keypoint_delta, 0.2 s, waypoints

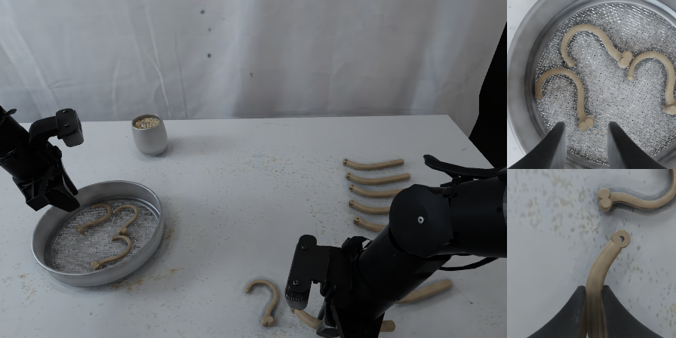R 92 434 209, -28 96 5, 19 0 98, 12. L -308 397 407, 28 95 11, 44 -3 -90, 27. Camera 485, 0 64 77, 100 1 0

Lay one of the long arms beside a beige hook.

R498502498499498515495498492 L492510500506499501507496512
